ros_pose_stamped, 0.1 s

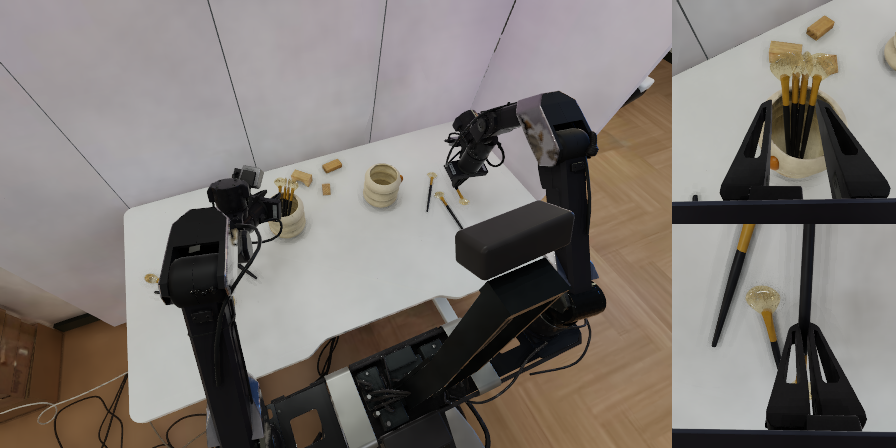R 418 -377 55, 12 2 -99, -19 -98 -4, 7. L 490 153 163, 71 -55 -43, -59 -80 5, 35. Camera -44 193 802, 51 -21 -83, -37 -93 0
right_pose: {position: {x: 0.4182, y: -0.3765, z: 0.0551}, orientation: {x: -0.994, y: 0.095, z: -0.057, w: 0.017}}
right_gripper: {position: 0.0068}
left_pose: {position: {x: 0.4902, y: 0.1528, z: 0.1631}, orientation: {x: 0.809, y: -0.252, z: 0.498, w: 0.186}}
left_gripper: {position: 0.0345}

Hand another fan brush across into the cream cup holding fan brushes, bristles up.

right_pose: {position: {x: 0.4109, y: -0.3466, z: 0.0670}, orientation: {x: -0.993, y: 0.093, z: -0.027, w: 0.060}}
right_gripper: {position: 0.0000}
left_pose: {position: {x: 0.4680, y: 0.1243, z: 0.1635}, orientation: {x: 0.770, y: -0.314, z: 0.525, w: 0.181}}
left_gripper: {position: 0.0363}
